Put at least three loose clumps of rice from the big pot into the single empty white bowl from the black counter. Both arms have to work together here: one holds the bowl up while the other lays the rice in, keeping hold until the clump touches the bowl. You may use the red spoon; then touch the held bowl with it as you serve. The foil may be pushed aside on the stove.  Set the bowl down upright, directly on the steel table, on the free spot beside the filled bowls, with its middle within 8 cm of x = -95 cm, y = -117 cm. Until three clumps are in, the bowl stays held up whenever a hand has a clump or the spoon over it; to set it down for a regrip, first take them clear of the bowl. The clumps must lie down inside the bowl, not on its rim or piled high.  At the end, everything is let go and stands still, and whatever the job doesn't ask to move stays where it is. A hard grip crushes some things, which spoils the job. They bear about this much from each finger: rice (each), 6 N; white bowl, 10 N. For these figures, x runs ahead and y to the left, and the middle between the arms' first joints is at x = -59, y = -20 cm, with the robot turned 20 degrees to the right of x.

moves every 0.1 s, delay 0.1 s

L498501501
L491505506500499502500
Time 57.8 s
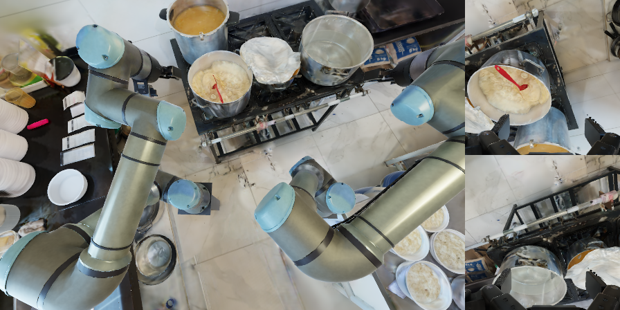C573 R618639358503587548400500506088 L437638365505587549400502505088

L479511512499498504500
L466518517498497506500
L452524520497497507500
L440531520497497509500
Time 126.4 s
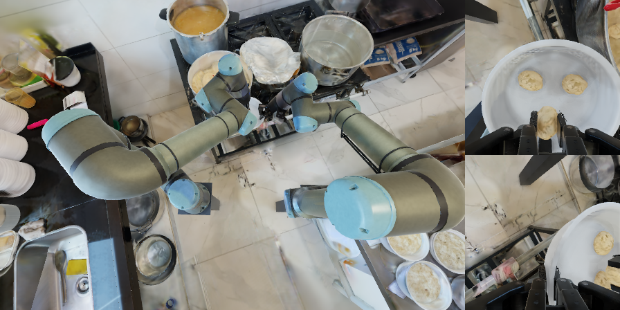C573 R529713363461592508410460517009 L513703364524597500509498600024

L500512500
L500510500
L500509501
L500509501
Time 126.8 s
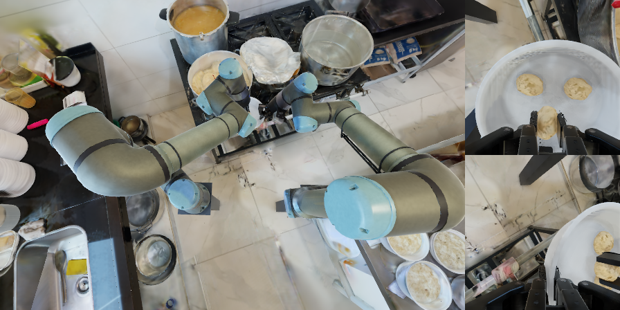C573 R529713363461592508410460517009 L513707364524597499509498600024

L500508500
L500508500
L500506500
L500506500
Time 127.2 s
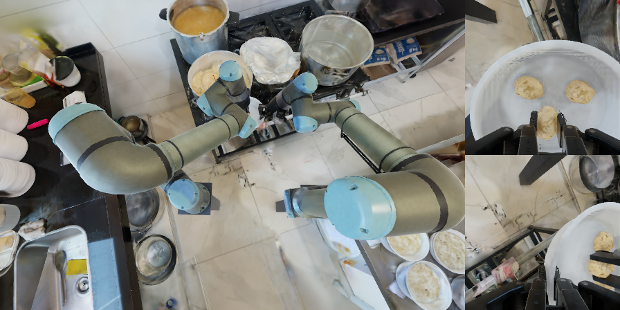C573 R529713363461592508410460517009 L513710364524597499509498600024

L500505500
L500505500
L500505500
L500504500
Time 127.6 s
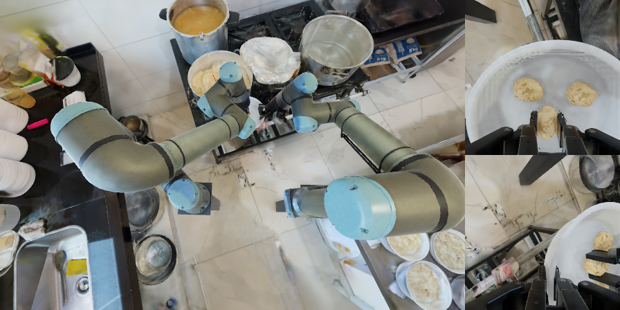C573 R529713363461592508410460517009 L513712365524597499509498600024

L500504500
L500503500
L500504500
L500503500
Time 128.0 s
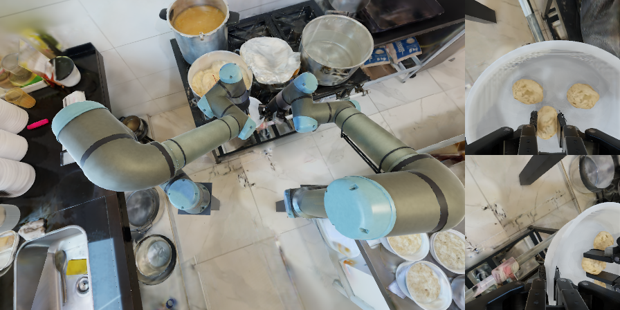C573 R529713363461592508410460517009 L513713364524597499509498600024

L500503500
L500502500
L500503500
L500503500
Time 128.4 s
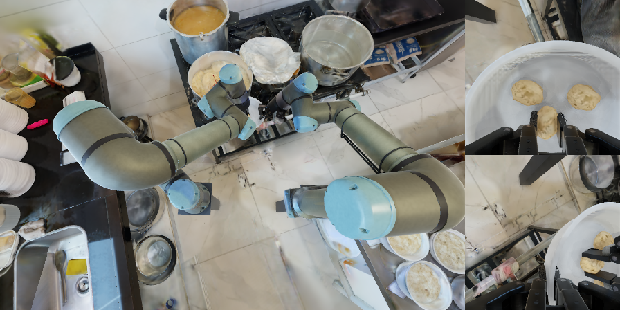C573 R529713363461592508410460517009 L513714365524597499509498600024

L500503500
L500503501
L500503500
L500503500
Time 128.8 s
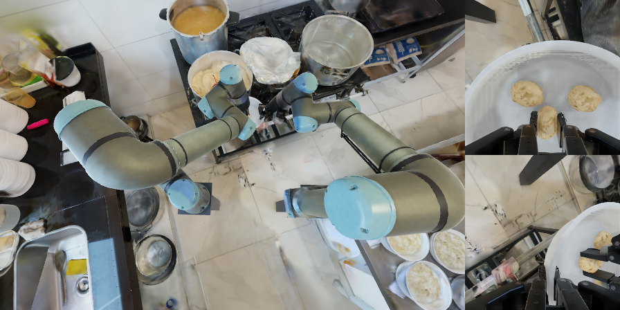C573 R529713363461592508410460517009 L513714365524597499509498600024

L500502500
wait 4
L500501500
L500502500
hold
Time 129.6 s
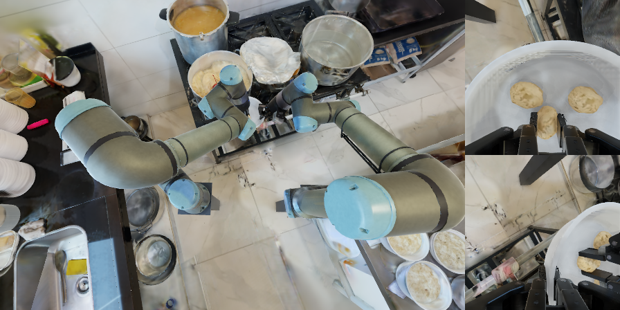C573 R529713363461592508410460517009 L513715365524597499509498600024

hold
hold
hold
L499501500500500500511
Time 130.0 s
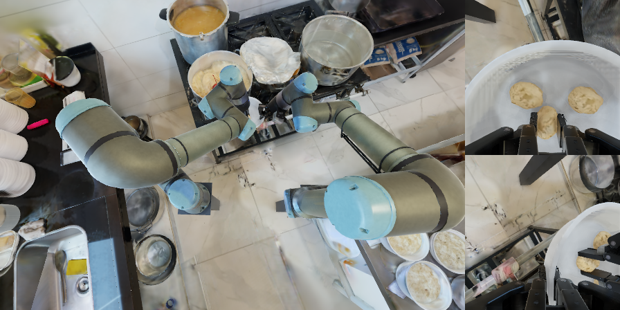C573 R529713363461592508410460517009 L513715365524597500509498600024

L500500500500500500511
L500500500500500500510
hold
hold
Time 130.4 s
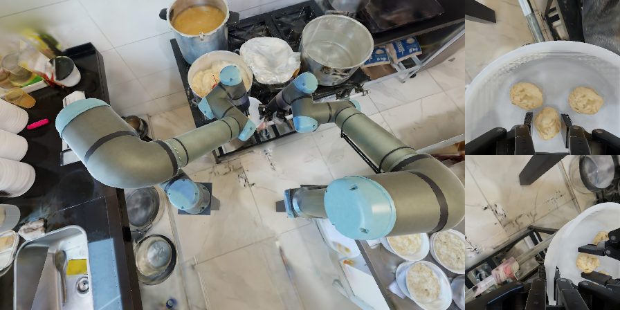C573 R529713363461592508410460517009 L513716365524597499509498600035

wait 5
L500494500
L500488500
L500483500
L500483500
L500483500
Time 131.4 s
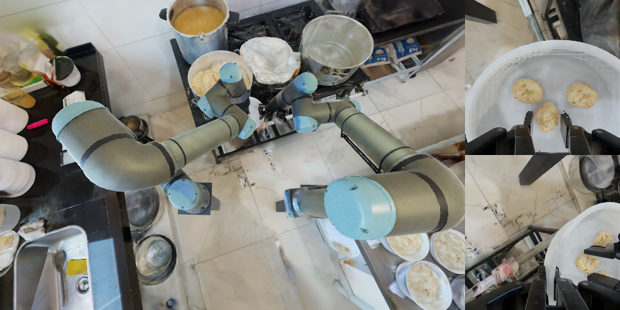C573 R529713363461592508410460517009 L513712365524597499509498600035

L500482500
L500482500
L500485500
L500486500
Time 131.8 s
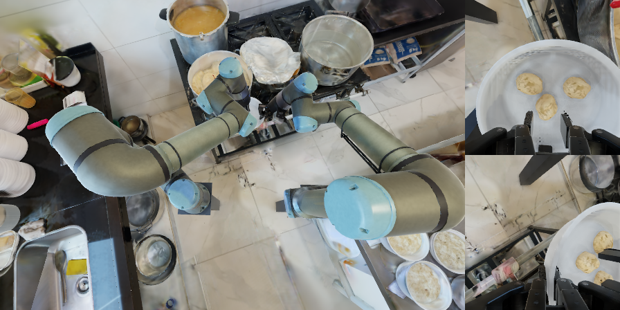C573 R529713363461592508410460517009 L513706365524597499509498600035

L500485499
L500483499
L500482499
L500483500
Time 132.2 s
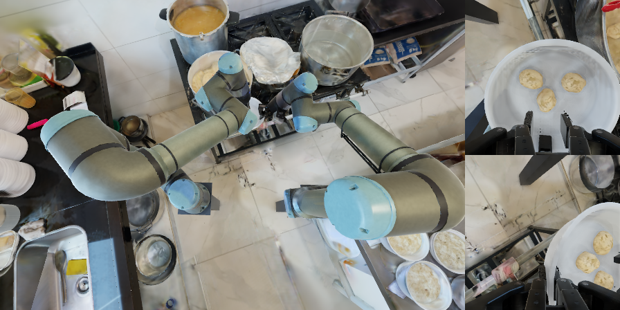C573 R529713363461592508410460517009 L513700364524597499509498600035

L500482500
L500483500
L500485500
L500492500
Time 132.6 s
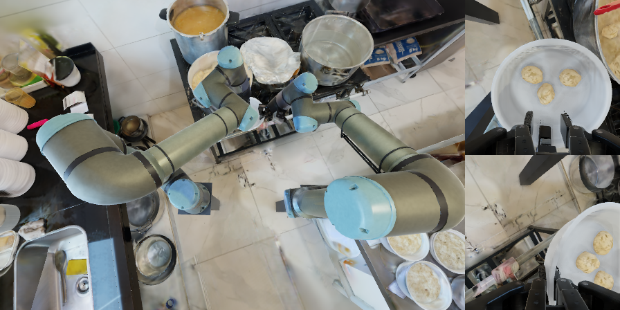C573 R529713363461592508410460517009 L513694364524597499509498600035

L500497500
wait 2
R503499502500501500500
R513498506500505499500
R529495513500512499500
